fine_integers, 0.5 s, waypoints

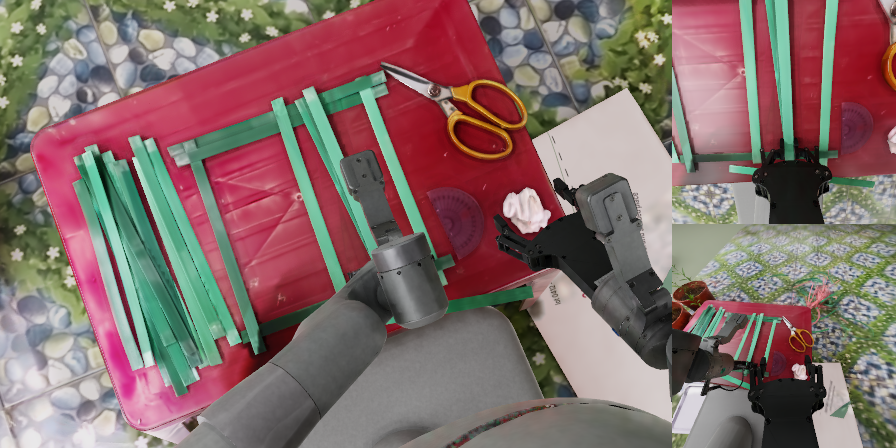R 259 -213 216, 80 15 -58, 18 -98 -1, 70. L 284 -56 12, 21 0 -98, 0 -100 0, 16. Camera 164 55 1179, 16 -6 -98, -36 -93 0
25931,-21299,21607,-27028,-2358,-13987,7040,28353,-5552,1184,31204,-40,3280,1556

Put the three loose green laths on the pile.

25931,-21299,21607,-27028,-2358,-13987,7040,28454,-4921,5948,31197,-42,3302,471
